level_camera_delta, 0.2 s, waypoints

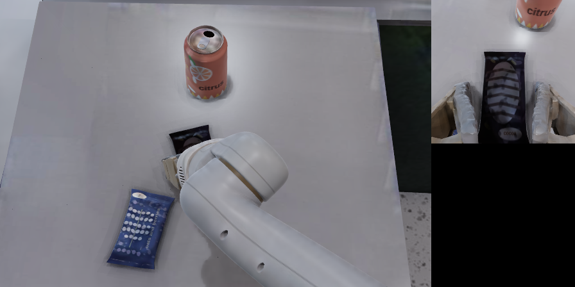R -28 911 530, -18 78 60, 96 0 29, 82. Camera 926, 0 85 52, 100 0 0

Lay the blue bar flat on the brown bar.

R498483496500498500501
